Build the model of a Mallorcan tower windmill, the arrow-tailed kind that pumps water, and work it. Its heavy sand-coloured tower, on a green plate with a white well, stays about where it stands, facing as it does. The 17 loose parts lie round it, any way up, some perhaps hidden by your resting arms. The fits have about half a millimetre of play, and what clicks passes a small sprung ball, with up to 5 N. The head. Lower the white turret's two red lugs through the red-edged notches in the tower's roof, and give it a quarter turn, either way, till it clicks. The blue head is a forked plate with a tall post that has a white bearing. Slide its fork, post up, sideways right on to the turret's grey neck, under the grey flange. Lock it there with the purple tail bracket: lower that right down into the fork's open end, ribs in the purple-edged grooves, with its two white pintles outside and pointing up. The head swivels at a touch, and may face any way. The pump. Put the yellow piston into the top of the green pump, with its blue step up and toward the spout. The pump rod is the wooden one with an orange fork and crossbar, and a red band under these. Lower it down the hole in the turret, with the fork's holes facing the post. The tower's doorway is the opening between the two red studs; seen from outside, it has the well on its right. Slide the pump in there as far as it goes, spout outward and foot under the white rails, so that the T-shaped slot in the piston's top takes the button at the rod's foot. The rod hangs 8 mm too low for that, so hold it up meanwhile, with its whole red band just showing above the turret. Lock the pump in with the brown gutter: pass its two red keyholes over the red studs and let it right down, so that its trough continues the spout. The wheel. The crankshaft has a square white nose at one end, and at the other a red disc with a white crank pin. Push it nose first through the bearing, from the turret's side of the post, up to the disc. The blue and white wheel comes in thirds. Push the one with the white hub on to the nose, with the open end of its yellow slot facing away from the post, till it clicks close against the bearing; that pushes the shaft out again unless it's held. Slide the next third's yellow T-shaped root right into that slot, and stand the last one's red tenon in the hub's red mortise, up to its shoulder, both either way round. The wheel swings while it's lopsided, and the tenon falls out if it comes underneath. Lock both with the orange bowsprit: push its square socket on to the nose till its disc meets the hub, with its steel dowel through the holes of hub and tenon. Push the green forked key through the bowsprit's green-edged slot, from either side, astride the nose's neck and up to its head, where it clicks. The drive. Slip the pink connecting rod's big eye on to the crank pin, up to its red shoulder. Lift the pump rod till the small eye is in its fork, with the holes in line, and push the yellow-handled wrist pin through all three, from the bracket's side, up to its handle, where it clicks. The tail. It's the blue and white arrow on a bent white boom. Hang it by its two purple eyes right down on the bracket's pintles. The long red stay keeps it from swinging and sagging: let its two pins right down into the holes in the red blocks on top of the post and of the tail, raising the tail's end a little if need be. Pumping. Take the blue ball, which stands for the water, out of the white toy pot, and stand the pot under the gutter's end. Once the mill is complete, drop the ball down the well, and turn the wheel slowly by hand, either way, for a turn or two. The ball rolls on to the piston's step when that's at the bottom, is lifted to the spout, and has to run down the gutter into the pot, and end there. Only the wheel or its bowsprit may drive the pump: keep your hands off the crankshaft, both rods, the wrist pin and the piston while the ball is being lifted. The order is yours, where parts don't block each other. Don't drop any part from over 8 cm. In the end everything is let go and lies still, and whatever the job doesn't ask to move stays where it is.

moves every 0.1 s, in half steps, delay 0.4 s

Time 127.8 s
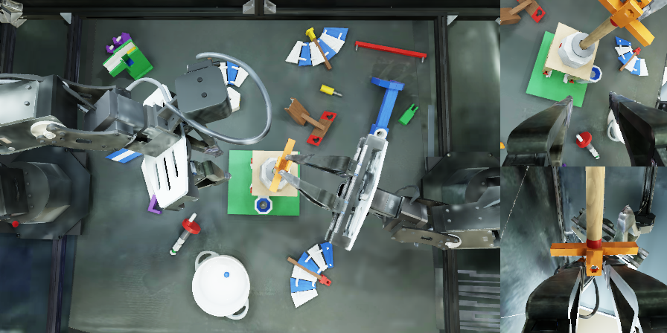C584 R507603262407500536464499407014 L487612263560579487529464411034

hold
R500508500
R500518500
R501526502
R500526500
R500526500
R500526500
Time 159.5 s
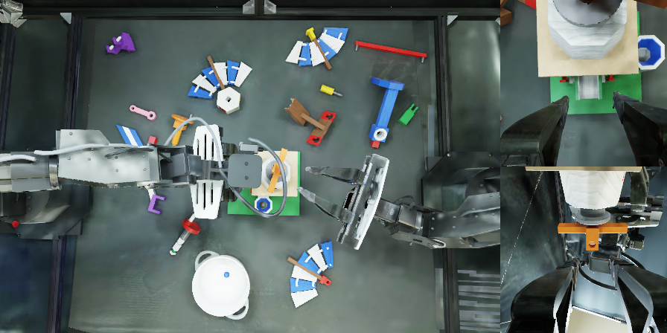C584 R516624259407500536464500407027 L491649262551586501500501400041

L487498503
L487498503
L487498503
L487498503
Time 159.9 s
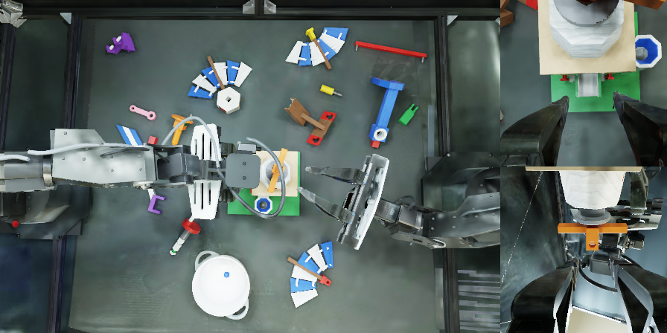C584 R516624259407500536464500407027 L491647262552586501500501400041

L488500505
L490504504
L490506504
L491508505
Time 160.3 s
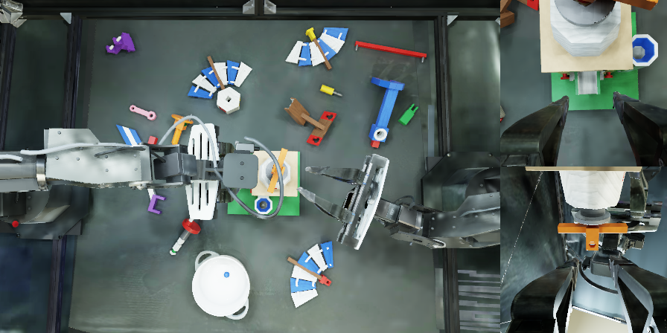C584 R516624259407500536464500407027 L490646262552586501500502400041

L491508505
L491508505
L493506504
L496504501
L497502503
hold
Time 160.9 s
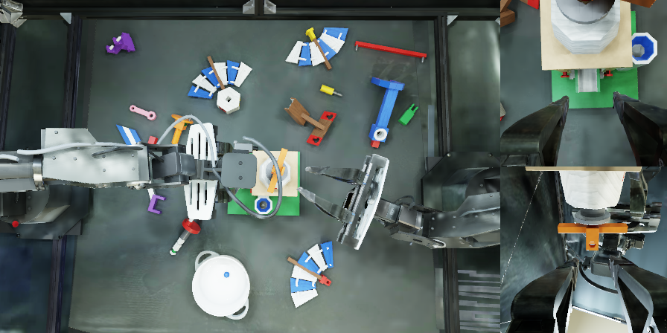C584 R516624259407500536464500407027 L490646262551586501500501400041

hold
hold
hold
L500500500500500500508
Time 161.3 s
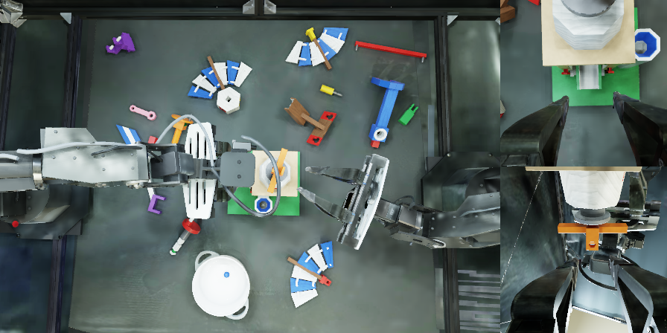C584 R516624259407500536464500407027 L489646263551586502501501400041

L500500500500500500508
L500498500500500500505
hold
hold
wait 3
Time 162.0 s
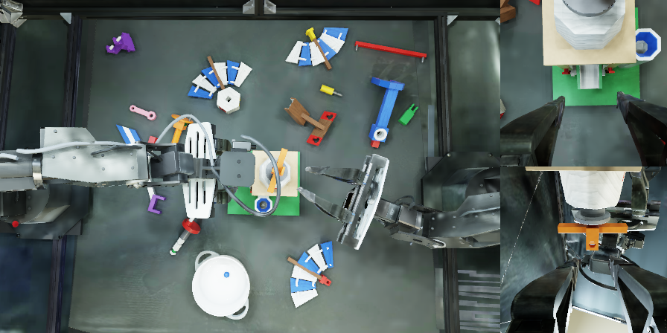C584 R516624259407500536464500407027 L489646263551586502501501400049

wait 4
L502500514505498496500
L505496554512490487500
L504494592523484477500
L500486616528482471500
L498482605528486471500
L496486572520494477500
L498496531512500489500
L499500508
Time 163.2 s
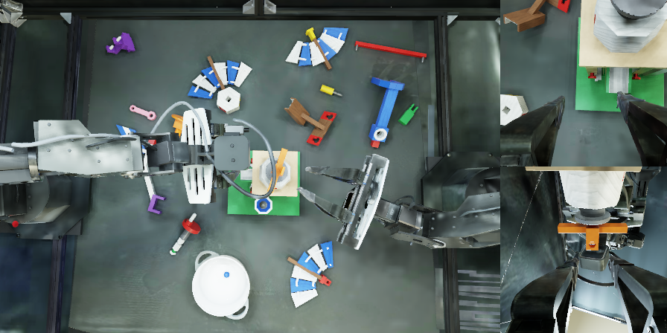C584 R516624259407500536464500407027 L489645276560579515510511401049

L500504497
L499504496
L499504496
L500504494
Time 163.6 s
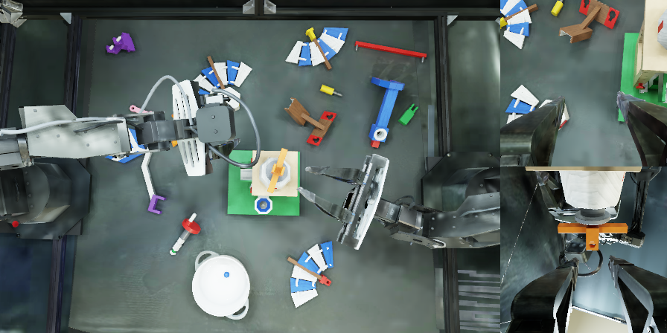C584 R516624259407500536464500407027 L489642285566571524515519403049

L500504494
L500502497
hold
hold
